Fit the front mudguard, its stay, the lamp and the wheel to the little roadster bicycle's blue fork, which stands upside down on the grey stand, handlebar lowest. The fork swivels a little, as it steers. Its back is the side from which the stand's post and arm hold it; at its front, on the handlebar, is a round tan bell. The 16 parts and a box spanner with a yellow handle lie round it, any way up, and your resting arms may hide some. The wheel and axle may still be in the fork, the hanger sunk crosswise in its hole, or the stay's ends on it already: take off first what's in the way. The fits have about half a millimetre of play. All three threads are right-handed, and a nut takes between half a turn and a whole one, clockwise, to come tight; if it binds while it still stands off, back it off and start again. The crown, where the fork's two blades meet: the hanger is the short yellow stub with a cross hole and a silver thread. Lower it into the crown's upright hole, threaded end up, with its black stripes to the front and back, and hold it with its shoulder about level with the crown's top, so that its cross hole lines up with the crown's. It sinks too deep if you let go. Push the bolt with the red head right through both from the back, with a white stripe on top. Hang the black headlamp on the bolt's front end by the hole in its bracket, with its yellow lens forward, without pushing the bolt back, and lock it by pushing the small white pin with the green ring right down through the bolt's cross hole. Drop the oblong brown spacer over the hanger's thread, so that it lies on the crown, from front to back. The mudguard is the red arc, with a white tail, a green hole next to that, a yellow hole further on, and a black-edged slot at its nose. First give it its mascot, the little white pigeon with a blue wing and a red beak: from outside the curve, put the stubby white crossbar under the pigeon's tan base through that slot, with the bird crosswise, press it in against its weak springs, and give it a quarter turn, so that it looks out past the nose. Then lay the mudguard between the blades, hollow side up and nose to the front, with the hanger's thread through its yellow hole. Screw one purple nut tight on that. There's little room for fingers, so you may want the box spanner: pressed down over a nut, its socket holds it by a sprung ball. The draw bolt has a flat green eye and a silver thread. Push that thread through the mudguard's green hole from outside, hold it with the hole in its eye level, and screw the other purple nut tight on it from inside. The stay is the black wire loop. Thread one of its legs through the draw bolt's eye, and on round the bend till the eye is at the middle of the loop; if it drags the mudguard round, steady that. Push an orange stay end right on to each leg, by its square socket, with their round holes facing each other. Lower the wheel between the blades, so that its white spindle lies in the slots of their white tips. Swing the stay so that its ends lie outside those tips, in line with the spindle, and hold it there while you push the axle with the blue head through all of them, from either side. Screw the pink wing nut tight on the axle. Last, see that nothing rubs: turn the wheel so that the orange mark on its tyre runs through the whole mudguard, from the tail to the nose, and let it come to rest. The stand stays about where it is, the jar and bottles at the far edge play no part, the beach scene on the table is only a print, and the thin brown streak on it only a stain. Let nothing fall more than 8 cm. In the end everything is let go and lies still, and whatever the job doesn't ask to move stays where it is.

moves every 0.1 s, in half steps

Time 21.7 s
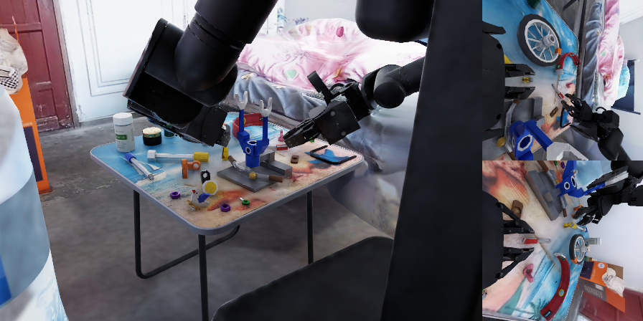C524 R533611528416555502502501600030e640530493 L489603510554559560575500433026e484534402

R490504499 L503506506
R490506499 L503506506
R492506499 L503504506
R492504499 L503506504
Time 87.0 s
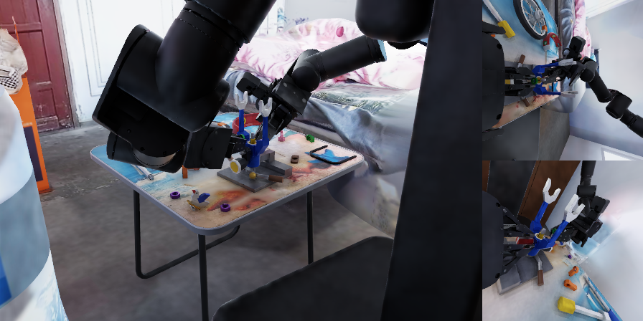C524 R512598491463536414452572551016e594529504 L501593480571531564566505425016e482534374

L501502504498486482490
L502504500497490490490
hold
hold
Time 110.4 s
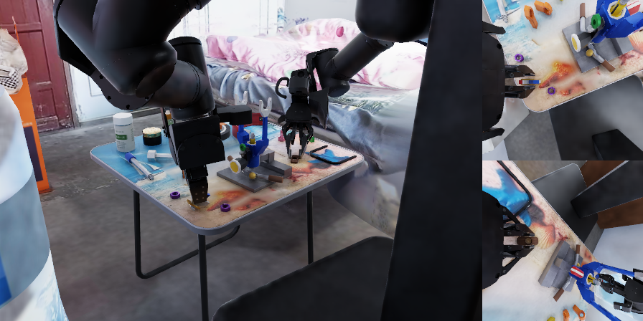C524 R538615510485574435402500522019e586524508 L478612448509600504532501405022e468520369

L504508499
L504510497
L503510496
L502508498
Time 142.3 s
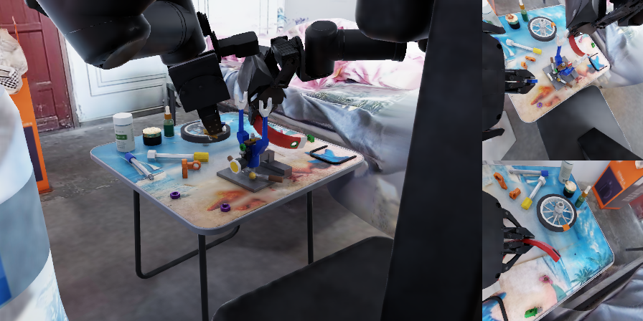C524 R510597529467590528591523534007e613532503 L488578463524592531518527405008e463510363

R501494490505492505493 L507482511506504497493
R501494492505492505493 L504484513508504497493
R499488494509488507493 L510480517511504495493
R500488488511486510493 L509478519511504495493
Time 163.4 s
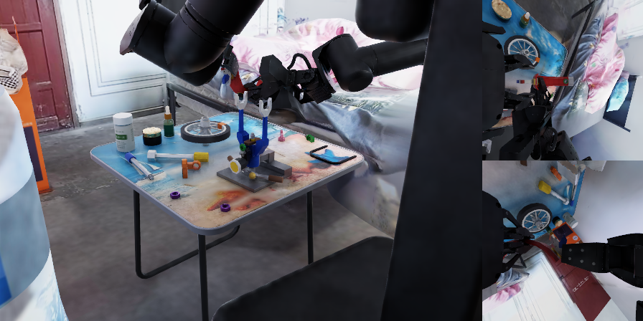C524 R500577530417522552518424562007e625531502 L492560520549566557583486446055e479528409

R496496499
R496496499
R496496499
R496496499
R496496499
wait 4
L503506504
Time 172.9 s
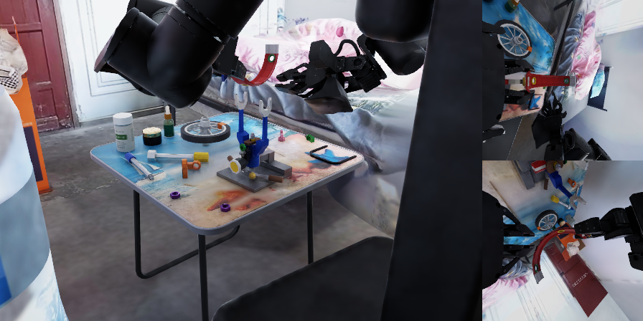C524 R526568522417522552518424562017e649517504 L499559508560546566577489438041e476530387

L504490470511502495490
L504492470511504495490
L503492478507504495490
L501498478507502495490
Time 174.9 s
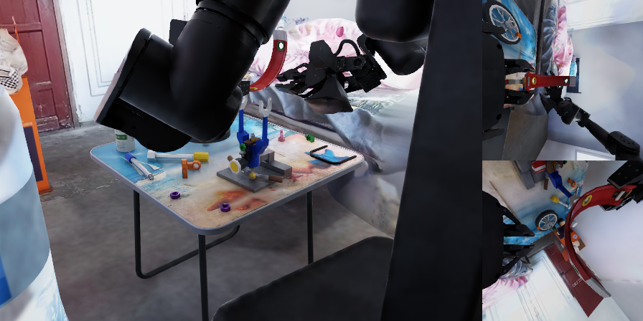C524 R526568522417522552518424562017e649517504 L501560482571511570570499429041e486533364

L499520476507502495490
L500514484504500497490e518510498
L499520494e518512504
L500526498
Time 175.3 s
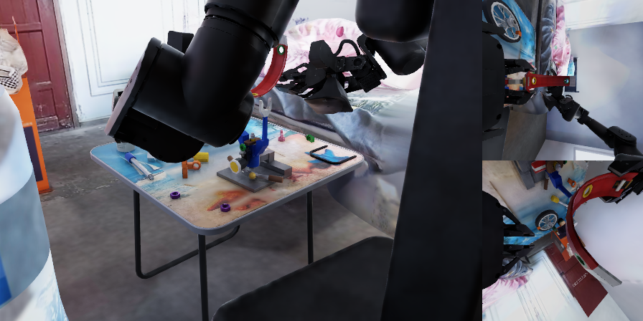C524 R526568522417522552518424562017e649517504 L501563480571507570570500428041e489535364

L498532498
L500532498
L500532500
L502524500
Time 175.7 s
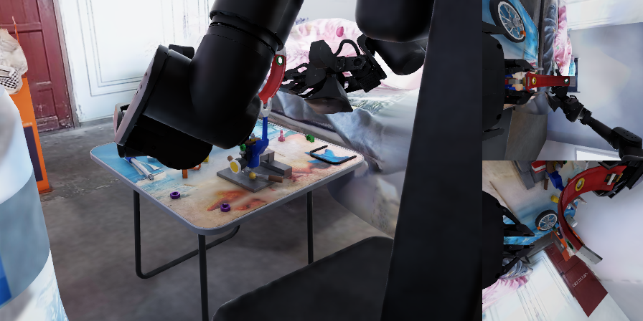C524 R526568522417522552518424562017e649517504 L501569480571507570570500429041e491537366

L502522500
L502522500
L502526500
L500522500
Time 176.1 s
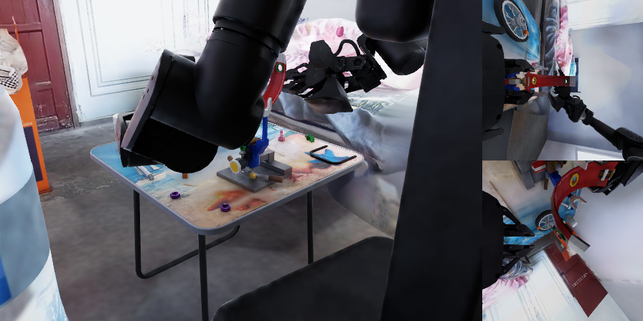C524 R526568522417522552518424562017e649517504 L501573480571507570570500429041e492538368

L500520500
L500518500
L502516498
L502514498
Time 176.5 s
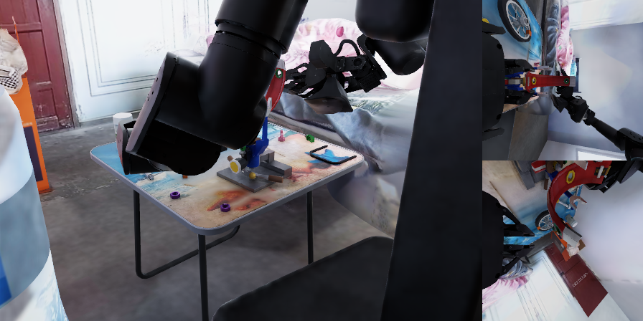C524 R526568522417522552518424562017e649517504 L501577480571507570570500429041e492539370

L502514500
L502510500
L502508500
L502508500
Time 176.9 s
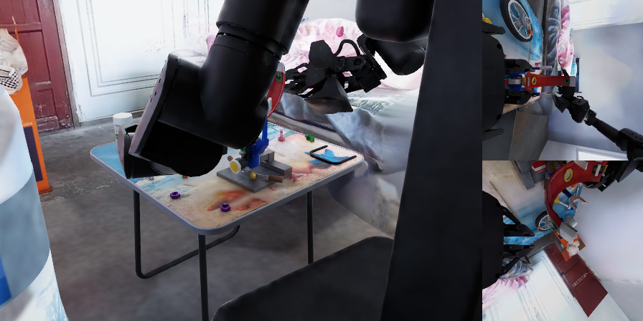C524 R526568522417522552518424562017e649517504 L501578480571507570570500429041e493539371

L502510500
L502510500
L502510498
L502508498
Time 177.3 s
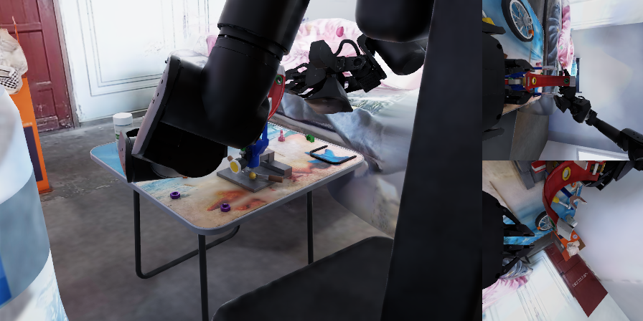C524 R526568522417522552518424562017e649517504 L501580480571507570570500429041e493540373

L502508500
L502508500
L502510500
L502510500
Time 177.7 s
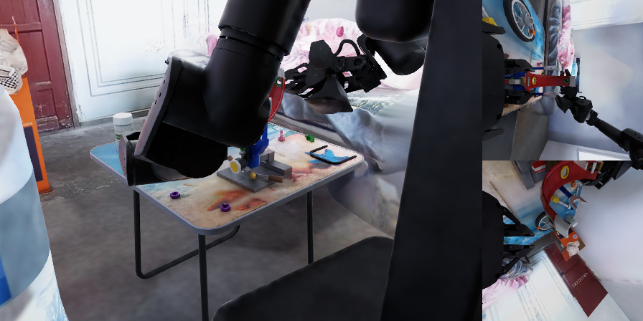C524 R526568522417522552518424562017e649517504 L501582480571507570570500429041e494540374

L502508500
L502508498
L502506498
L502504500
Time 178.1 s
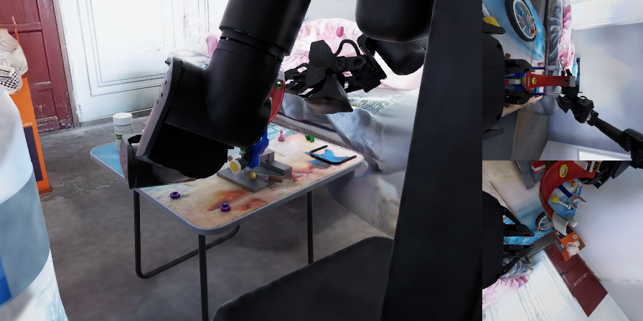C524 R526568522417522552518424562017e649517504 L501583480571507570570500429041e494540375

hold
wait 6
L502502500
L504506501
L502506500
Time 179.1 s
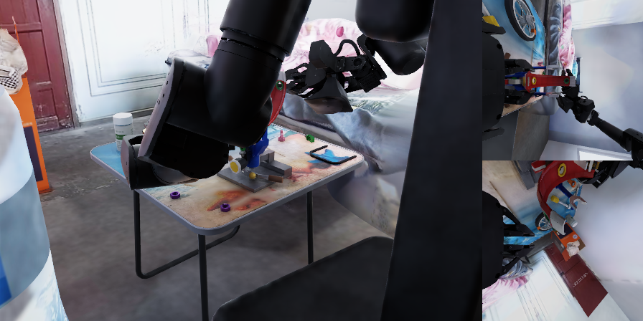C524 R526568522417522552518424562017e649517504 L501584480571507570570500429041e494540375

L500506500
L498504502
L500504500
L500502500
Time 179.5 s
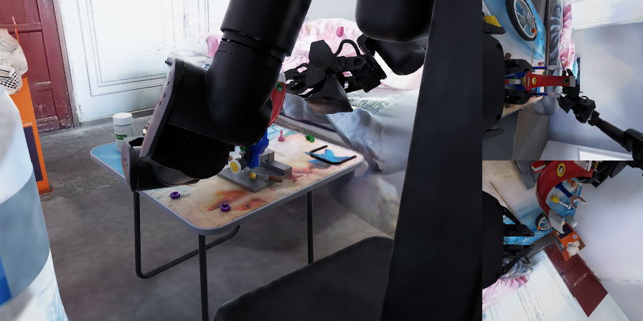C524 R526568522417522552518424562017e649517504 L501584480571507570570500429041e495541376

L500502500
L500502502
L502502502
hold
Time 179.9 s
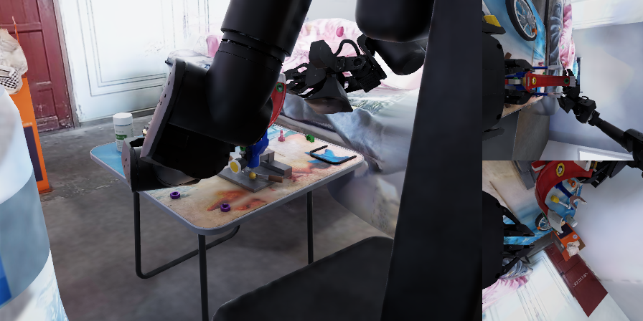C524 R526568522417522552518424562017e649517504 L501585480571507570570500428041e495541376

L502500498
L501500496
L499502496
L498502498
L496502499
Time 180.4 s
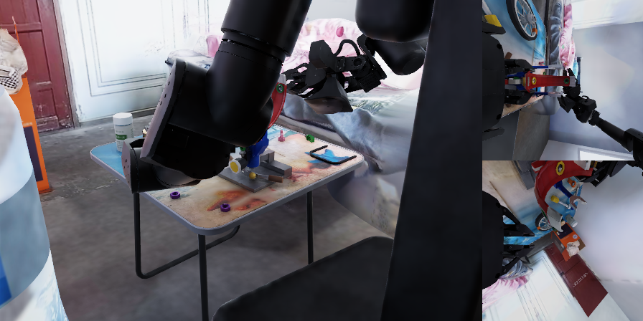C524 R526568522417522552518424562017e649517504 L501585480571508570570500428041e495541376

hold
L497500504
hold
L500500502
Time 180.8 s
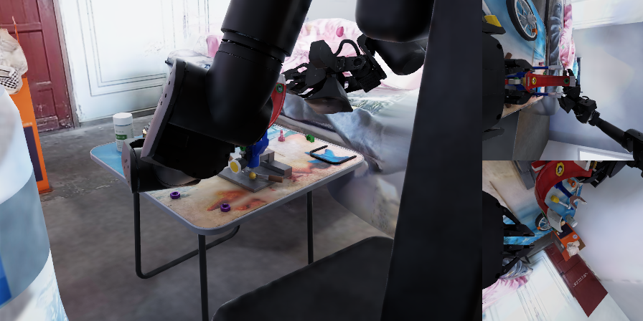C524 R526568522417522552518424562017e649517504 L501585480571508570570500428041e495541377

L500502500
L500504500
L500506498
L500506498
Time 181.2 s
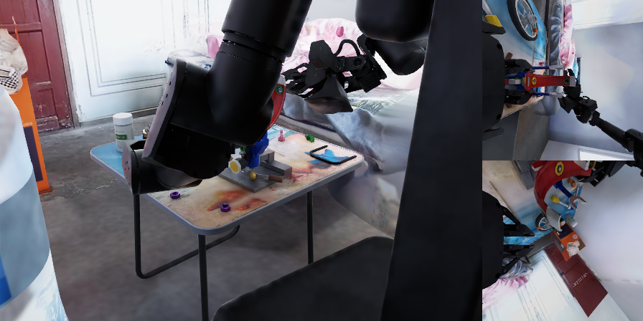C524 R526568522417522552518424562017e649517504 L501586480571507570570500429041e495541377

L500504500
L500504500
hold
hold
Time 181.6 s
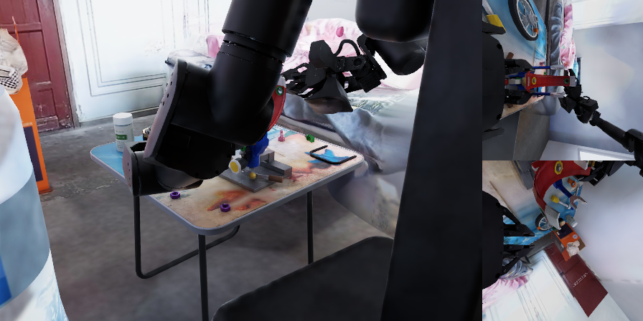C524 R526568522417522552518424562017e649517504 L501587480571507570570500429041e495541378

hold
hold
L500504500
L500506500
L500508500
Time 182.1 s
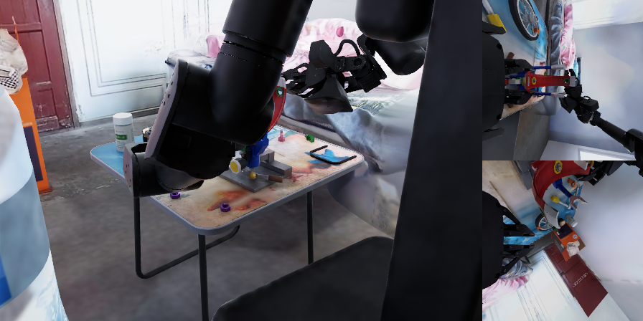C524 R526568522417522552518424562017e649517504 L501587480571507570570500429041e495541378

L498506500
L498506500
L500506500
L500508500
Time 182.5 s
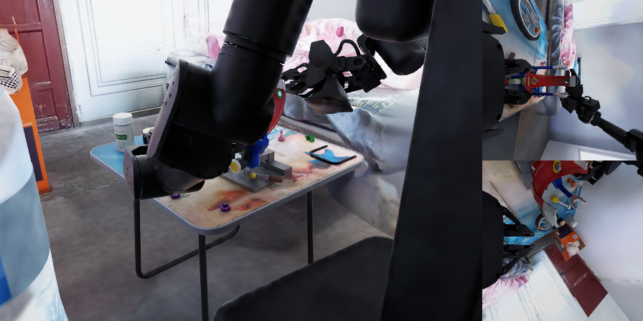C524 R526568522417522552518424562017e649517504 L501589480571507570570500429041e496541380

L500506500
hold
hold
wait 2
L500500500500500500514
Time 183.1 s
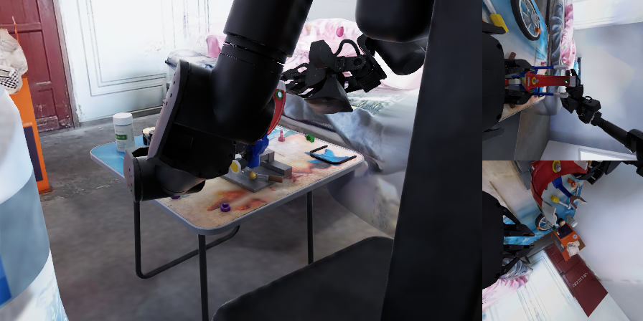C524 R526568522417522552518424562017e649517504 L501589480571507570570500429041e496541380

L500500500500500500513
L500500500500500500512
hold
hold
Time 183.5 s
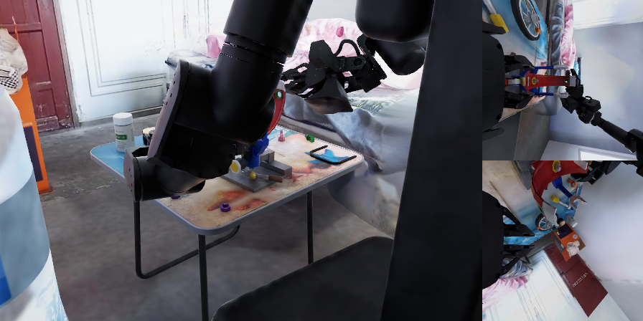C524 R526568522417522552518424562017e649517504 L501589480571507570570500429053e496541380

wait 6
R502504502496504499500 L491500493
R505508505494508499500 L482500483
R503504504494506499500 L480500485
R504506503494506501500 L480498485
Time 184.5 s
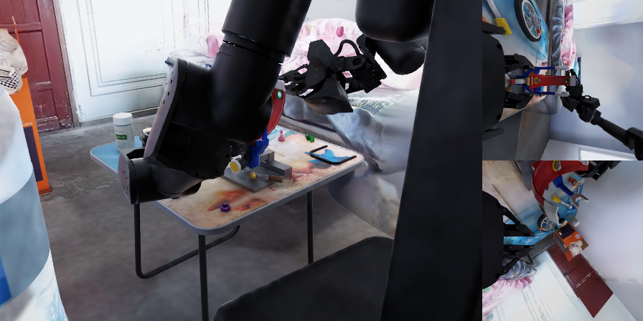C524 R527569523419524554520425564017e649518503 L499589478572508569570500428053e495541380

R505508505492506501500 L480496481
R507510505490508499500 L475498478
R507508507492508499500 L477498479
R504504503494506501500 L480500483
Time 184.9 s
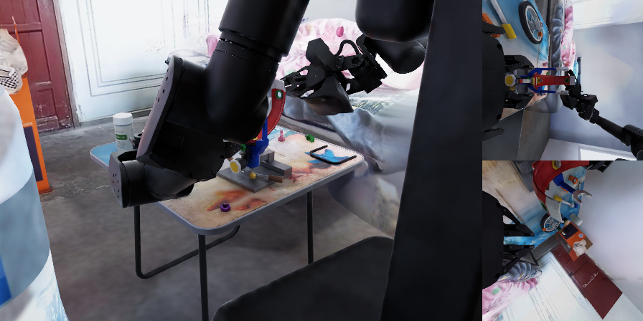C524 R528571524422528556523429567017e649518502 L495588474572507569570500428053e493540378

R504508503494506499500 L480498483
R505510505492508499500 L481498479
R505508505492510499500 L475498476
R505508505492508501500 L475500478
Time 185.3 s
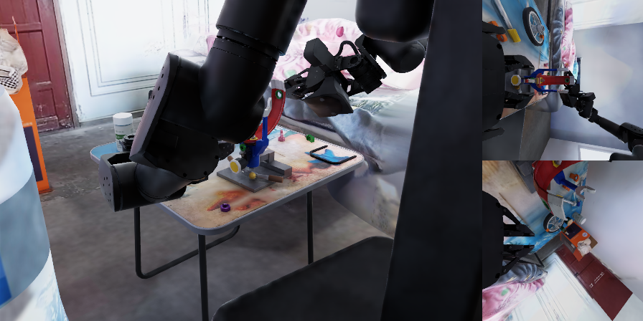C524 R529573525425531559526433569017e649519501 L491588470572507569569500428053e492539377

R504506503492506501500 L480500483
R509512507490510499500 L478496497493508505473
R511516510486514498500 L477492509488518511473
R509512507488512500500 L478488513491516509480
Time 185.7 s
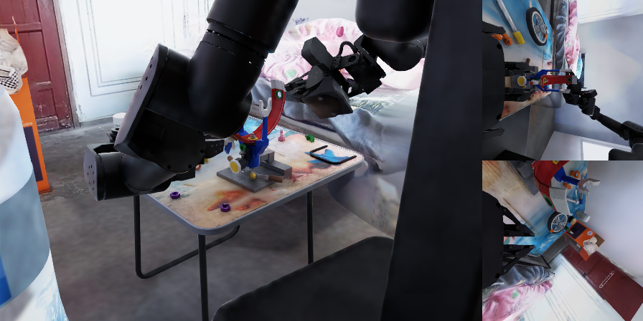C524 R531575526430537561531438572017e649521499 L487588469576514564564498423030e488538378

R509510507488512500500 L487490518491516509494
R511514508486512498500 L491496519487520510500
R509510507488512498500 L489490525490518511500
R509510509488512500500 L487494524490516513500
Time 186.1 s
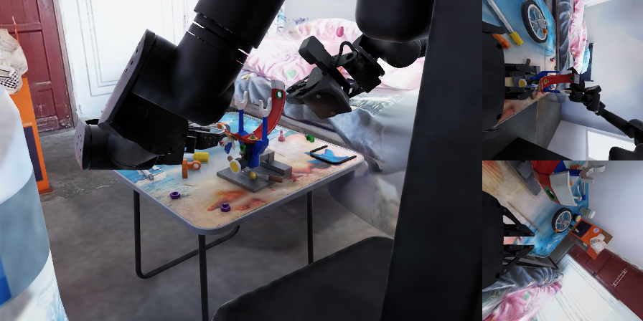C524 R533578527435542563536444575017e649522498 L486586473581522554556497417027e483535383

R509514509486514500500 L489500523486518514500
R509514509488512498500 L489496523488516513500
R511514510488512498500 L489498523490516513500
R513516510486514498500 L489502523488518517500
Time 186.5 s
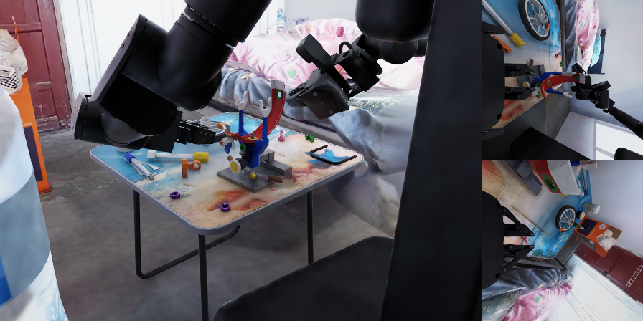C524 R535580529440549564542451576017e648523496 L484587476585534541545494411027e479532391

R511514510488512498500 L491500523490514515500
R509514509488512500500 L489502523492514515500
R513518510486514498500 L489510521489516519500
R511514508488512498500 L489504523492512517500e479474538
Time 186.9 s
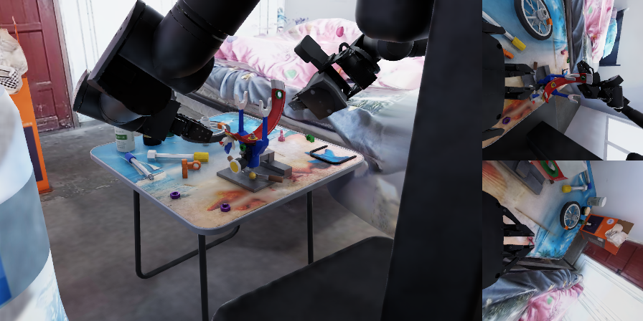C524 R538584530447556564549459577017e647525494 L482588482583548527535492407027e476528401

R511512510488514498500 L489504521491512519500e479472536
R513516510486516498500 L488512517489516523500
R511514510490512499500 L491508519492512517500
R511514510488512498500 L489508521493510519500
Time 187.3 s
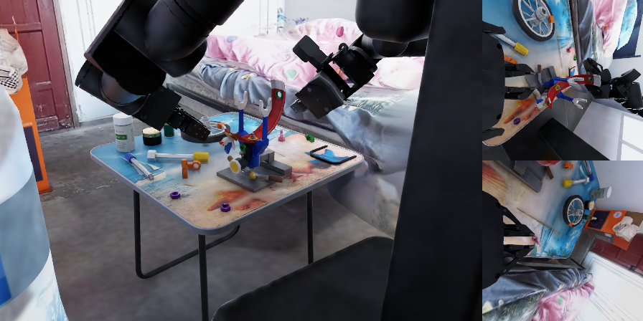C524 R540586532453561563555464576017e646527493 L480589485579559518528491405027e473524407

R513518510484514498500 L485512520493512525500
R509512511488512500500e494514481 L491504519495510520500
R511514512490512501500e492514481 L491506519495510520500
R515520508484516498500 L489512521493512525500
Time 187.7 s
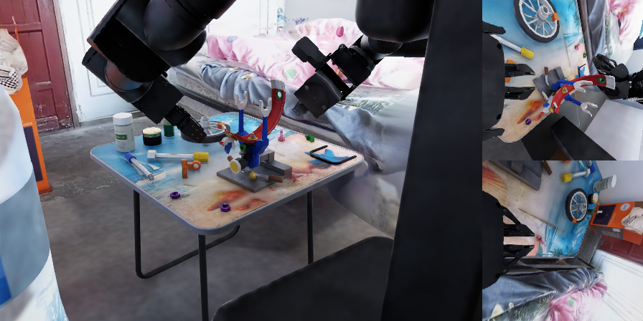C524 R541589533458567561561471574017e645529490 L478592488569571509523490403027e473521413

R513516508488512498500 L493504521495510520500
R511512512488512498500 L489504519497508522500e492480517
R513518510484516498500 L485512520496510528500e490478517
R509512509490512499500 L494506515497510522500
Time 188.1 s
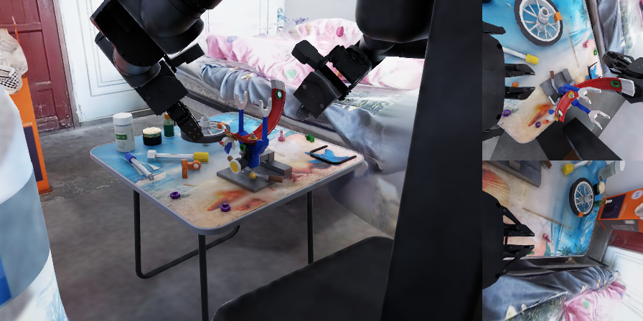C524 R545593534465575557567477571017e643531488 L475594492556583502517491402027e472517418

R509510511490512501500 L494506517499508522500
R513516510484514500500 L487512518498510528500
R511512512488512498500 L496504518499508520500
R508512513490512499500 L498506518501508520500
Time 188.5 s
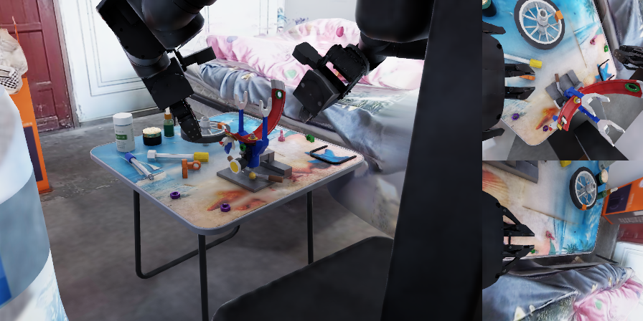C524 R547596536470579553572483567017e642533487 L474595496543590498513492401027e472515420

R509514511486514500500 L489514519501508526500
R509512511488512498500 L496508518499508520500
R508510513490512499500 L495508520501508520500
R511514512486514500500 L487514520502508527500
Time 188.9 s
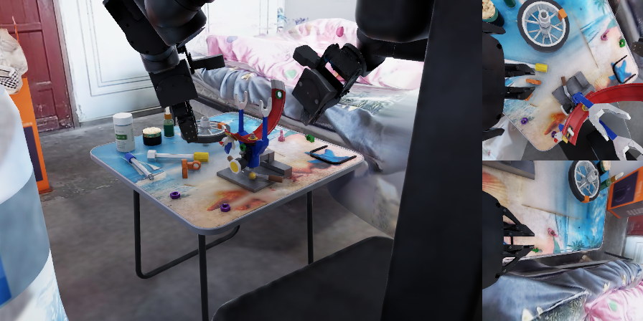C524 R549599537476585547578489561017e639535486 L471598499524597496509494401027e474514423

R509512509488512498500 L498512518501508520500
R509510511490512499500 L498512516502506518500
R507512509488512500500 L492514515503506523500
R511514512488512498500 L496514516503508523500
